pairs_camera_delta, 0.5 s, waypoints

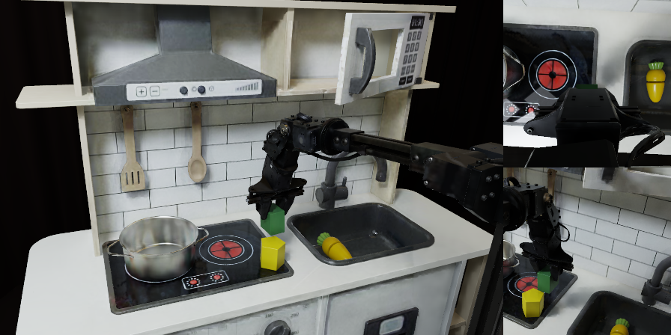R 34 67 687, -17 76 62, 91 -12 40, 26. Camera 398, 3 -93 -36

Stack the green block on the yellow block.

position x=-1 y=+11 z=-29 rotation rx=+1.7 ry=-1.0 rz=+0.2 grip=-26
